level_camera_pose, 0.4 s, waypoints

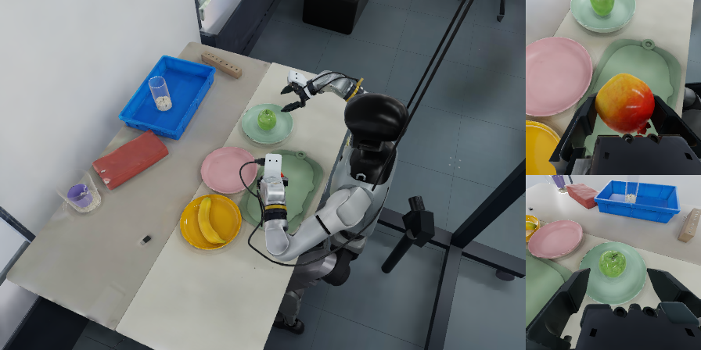R 71 1019 972, -82 57 0, 1 2 100, 81. L 34 1061 679, 7 73 68, 100 -2 -8, 61. Camera 1147, 0 84 55, 100 0 0
R518755493418557500501502600081 L508765420507573568600498492061

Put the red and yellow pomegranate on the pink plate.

R518755493418557500501502600082 L484765433479573565595499532033
